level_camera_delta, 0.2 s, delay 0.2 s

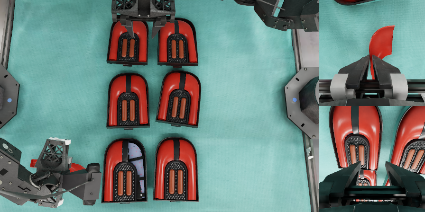R -36 691 363, -6 97 -23, 100 7 2, 47. L -227 739 21, 4 97 25, -13 25 -96, 4. Camera 791, 1 97 23, 100 -1 0

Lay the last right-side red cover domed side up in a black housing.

R500505498499498494499 L500500500500500500496
